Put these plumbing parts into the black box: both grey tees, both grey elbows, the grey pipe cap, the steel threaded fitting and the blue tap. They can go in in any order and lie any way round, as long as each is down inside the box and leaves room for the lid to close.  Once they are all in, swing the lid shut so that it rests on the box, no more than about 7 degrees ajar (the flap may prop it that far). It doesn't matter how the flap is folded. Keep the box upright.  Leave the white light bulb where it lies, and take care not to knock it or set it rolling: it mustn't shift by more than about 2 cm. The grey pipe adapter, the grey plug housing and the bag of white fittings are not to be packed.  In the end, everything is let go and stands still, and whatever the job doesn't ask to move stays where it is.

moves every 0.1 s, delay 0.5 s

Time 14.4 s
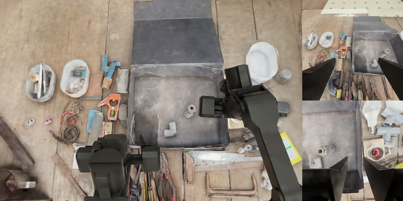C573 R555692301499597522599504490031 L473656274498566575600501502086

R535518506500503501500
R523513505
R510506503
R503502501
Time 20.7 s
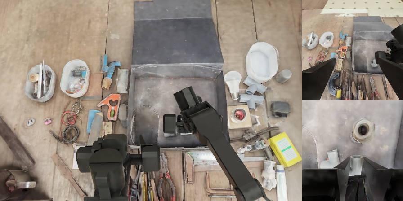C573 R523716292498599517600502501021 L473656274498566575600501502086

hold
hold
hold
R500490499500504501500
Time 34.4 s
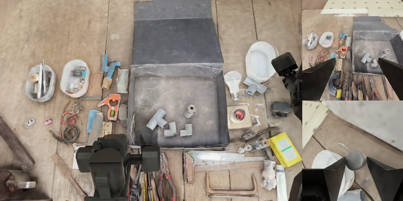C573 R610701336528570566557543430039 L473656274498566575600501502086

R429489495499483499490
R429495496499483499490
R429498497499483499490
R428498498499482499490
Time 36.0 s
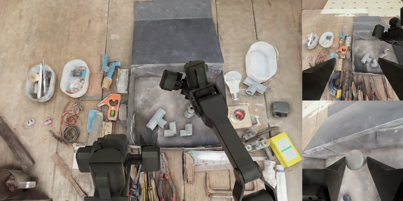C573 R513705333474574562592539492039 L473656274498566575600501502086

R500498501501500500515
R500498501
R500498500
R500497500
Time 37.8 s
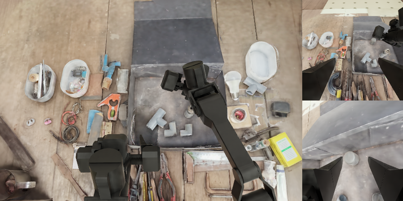C573 R523699330486579560592533479048 L473656274498566575600501502086

R564512489493512496500
R561521488493511496500
R552531489493509497500
R544535491494507498500
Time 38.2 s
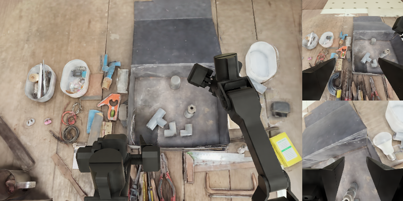C573 R548691325499584554590524463044 L473656274498566575600501502086

R531529494496505498500
R520521497498503499500
R508510499
R502504500
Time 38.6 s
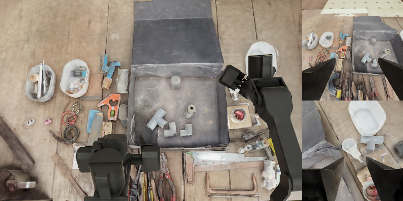C573 R572698321511589544584516448044 L473656274498566575600501502086

hold
hold
hold
hold
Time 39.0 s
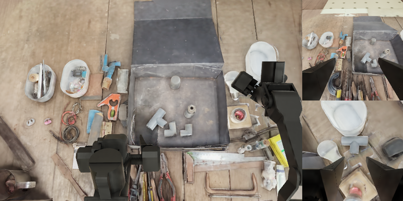C573 R581707319515590541581512443044 L473656274498566575600501502086

R501508503
R502517506500499499500
R504522508
R504523509500498500500
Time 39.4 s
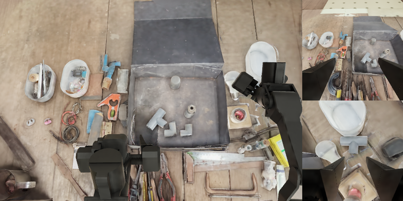C573 R581707319515590541581513443044 L473656274498566575600501502086

R504522509
R504520509
R503516508
R503513507
R502508505
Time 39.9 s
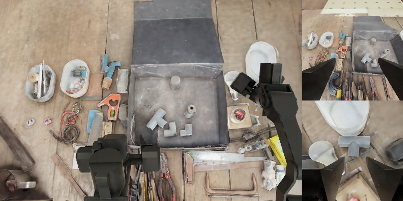C573 R582714322515590541582512444044 L473656274498566575600501502086

R501504503
R501503501500500500460
R501502500500500500460
R500501500500500500471
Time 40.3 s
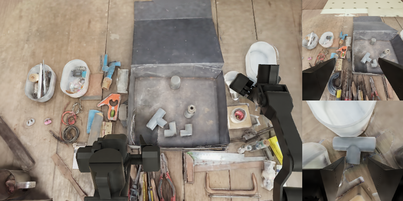C573 R583722324514590541583512445044 L473656274498566575600501502086

R500502500500500500475
R499502500500500500476
R500502499499500500476
hold
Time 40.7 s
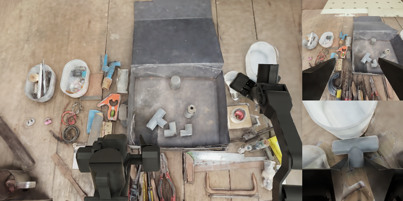C573 R583722325514590542583513445025 L473656274498566575600501502086

hold
hold
hold
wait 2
R501491498502500500490 L496505507499501501484
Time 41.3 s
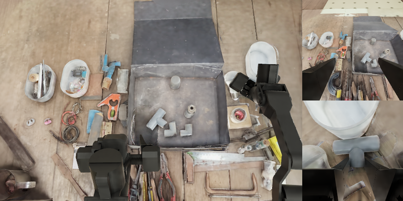C573 R583722325514590542583512445025 L473656274498566575600501502086

R502483495503500500490 L493510513498502502484
R502472491508499499490 L486521524497503503494
R499460491513497498490 L481529532497504504506
R481456492511491498490 L477537540496505505500
R464456492506485498490 L476539542495506506500
R449457492504481497490 L475540543495506506500
R444458491503480497490 L475539544495506506500
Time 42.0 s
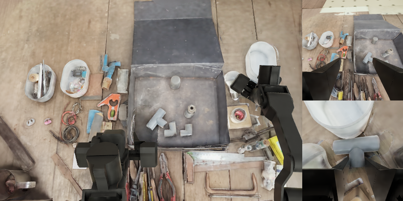C573 R584718323514588545583514446025 L470661279498568573600503500071

R439468492503476497490 L474539544495506505500
R433477493502473497490 L474539544495506504500
R430491494502472496490 L475540543496506503500
R430498494502472496490 L475540543496506503500
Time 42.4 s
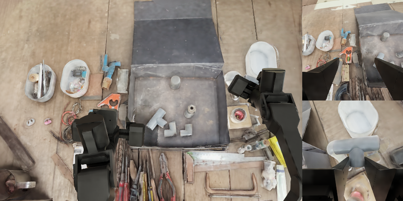C573 R572701320506582557591518464025 L460677295498573568599510492071

R431510495501473496490 L477537540496505503500
R432517497501474496490 L479533537497505504500
R435525498500476496490 L485525527498504503500
R437529499500476496490 L491518518499502501500
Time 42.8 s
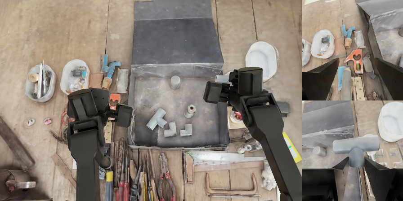C573 R546692318489581558599515498025 L450694312500578563597514482071

R441528499501477497490 L497508508
R445528499501479497490 L499502503
R460527500501486498490
R475526502501491499490
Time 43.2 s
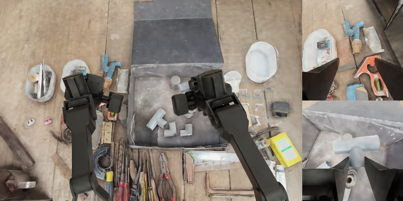C573 R519699316473582551593510534025 L441708325501581559595517475071

R489522503500496499490
R496517504
R498508503501501500518
R499502501501500501518
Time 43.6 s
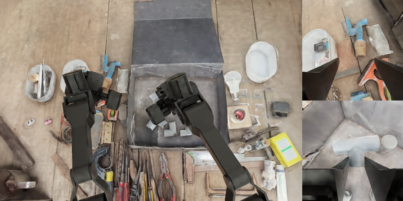C573 R498712315463583541580507560025 L441710328501581559595518474071

R500501500500500500517
hold
hold
hold
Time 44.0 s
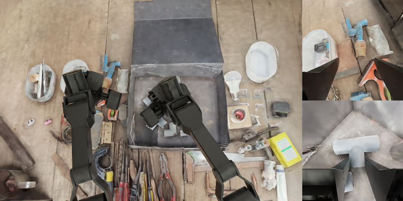C573 R495719317462583540578506562025 L441710328501581559595517474071

hold
hold
hold
hold
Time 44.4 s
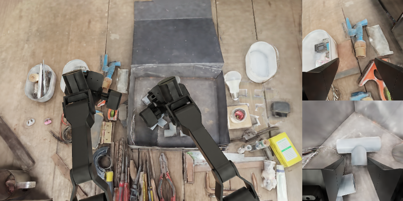C573 R494719316461583540578507562042 L441710328501581559595517474071

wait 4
R504491503501501502500 L502508510
R508483505502502503500 L503517520500499500500
R517467511504505506500 L502520520
R520453516506507508500 L500519515
R523445519507508510540 L499514511
R527441521507508511540 L499511510
R527439520507508512530 L499507506
R527438520508508512508 L500505503
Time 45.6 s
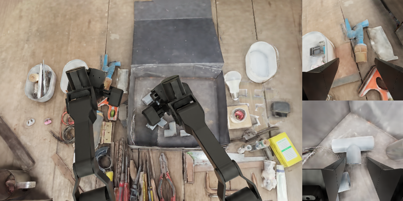C573 R498715318461581543580507559042 L442716333501581559595517474071

R531445522508509512500 L506502500500500500472
R534450525508509512500 L512502498500499500472
R543465530507511513500 L509502498500500500460
R549477533506512515500 L502501499500500500465
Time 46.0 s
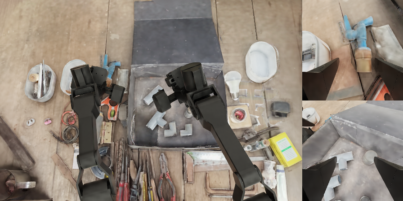C573 R509694327456570555585514550086 L442721337501581559595517474071

R552497531503512515500 L499500500500500500470
R551509527502512514500 L501500500500500500473
R544526515496509510500 L500500500500500500473
R539540506490507506500 L500501500500500500473
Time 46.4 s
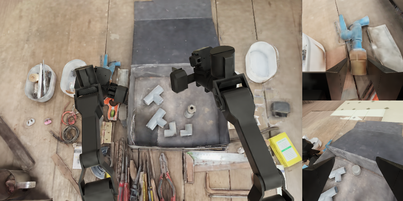C573 R522675338454556568588524540086 L445722336501581559595517475031

R524541502490504503500
R512538503492503502500
R499528505496501501500
R493519507
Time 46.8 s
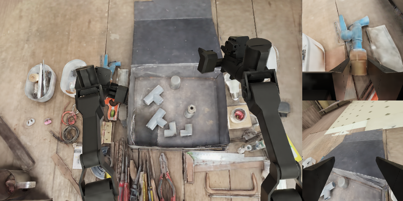C573 R543680349457547577588541524086 L445722336501581559595517475027

R494507505
R497499502
R500496500
R500496500
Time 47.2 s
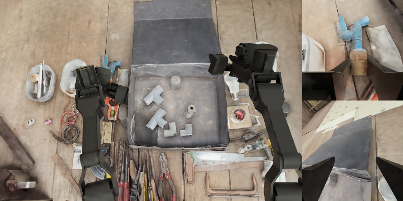C573 R550697349459556572588545514086 L445722336501581559595517475027

R499496500
R499496500
R499497500
R500498500
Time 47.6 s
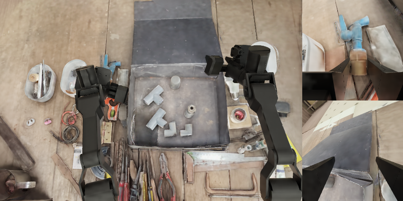C573 R548699351459556572588545515086 L445722336501581559595517475027

hold
hold
hold
hold
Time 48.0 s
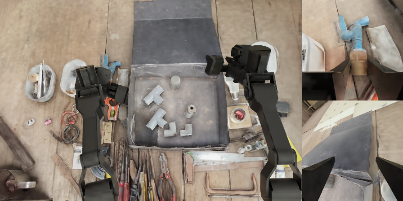C573 R548699351459556573588545515086 L445722336501581559595517475027

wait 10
L499492498
L499483496
L500469493501505501490
L500457492503509501490
L508449485504513502490
L515446478503514502490
L527453469500515501490
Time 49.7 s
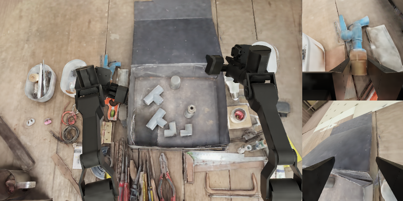C573 R548699351459555573588545515086 L445720335501581558595517475027

L536459463498515500490
L545468462497516500490
L551475465497518501490
L556486470497519501490
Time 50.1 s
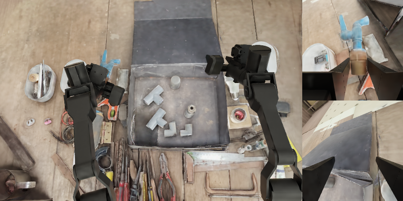C573 R548699351459555573588545515086 L447701330509579561590520461027

L561493473497520500490
L563505482497520500490
L564513490498519500490
L558523500498517500490
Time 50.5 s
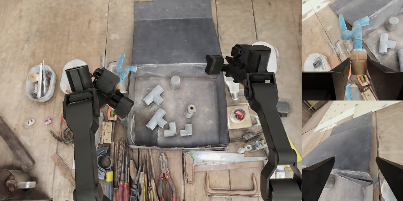C573 R548699351459555573588545515086 L464687317522581555579518442027

L553531507498515500490
L536543509499509500490
L523551509500503500490
L512550507
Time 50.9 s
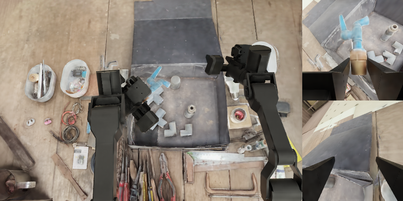C573 R548699351459555573588545515086 L489687309536583544560516421027

L507543505
L504529504
L502521503
L501510501500500500526
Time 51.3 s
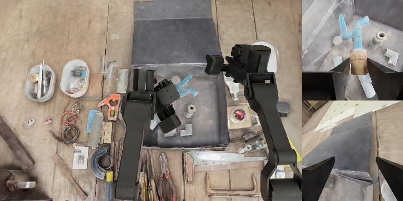C573 R548699351459555573588545515086 L505704312542583536548514413027

L501503500500500500526
L501499500501500500525
hold
hold
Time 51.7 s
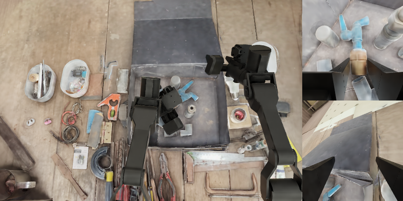C573 R548699351459555573588545515086 L507718313541584536548514414027

hold
hold
hold
hold
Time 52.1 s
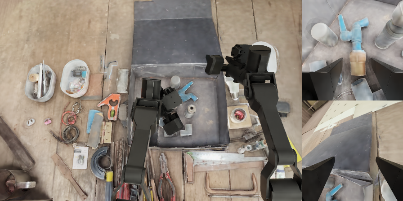C573 R548699351459555573588545515086 L507719313541583537548514414054

hold
R495503500501500501500 L499503500
R490507500501499502500 L500506499
R489509503 L499511496497500500500
R492510505 L499514494496500501500
R494508506 L499518492495500501500
R495506506500499500500 L498523488493500502500
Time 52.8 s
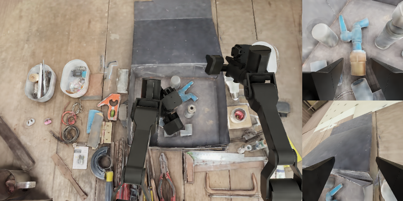C573 R548699351459555573588545515086 L507719313541583537548514414053

R497502505 L497524487493500502500
R497501504 L497525487493500502500
R497498503 L498522489494500502500
R497495502501500500500 L498518491495500502500
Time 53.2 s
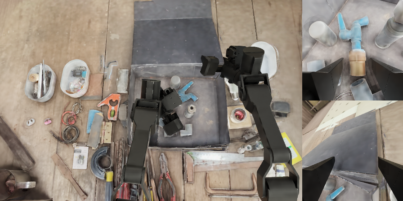C573 R544702352458554573587547516086 L507720312542583537548514414053

R497493501502500500500 L498516491495500502500
R496491501 L498516491495500502500
R496490502504500501500 L498516491495500501500
R496487503505501502500 L498516491495500501500
